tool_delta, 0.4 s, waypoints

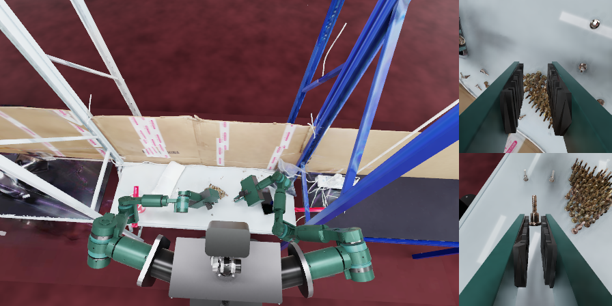R 56 1420 434, -67 71 -21, -28 1 96, 10. L -73 1412 420, 45 88 13, -84 47 -26, 19. Camera 1517, 1 89 46, 100 -1 0

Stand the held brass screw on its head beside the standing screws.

R500500500500500500497 L522439512555501500500
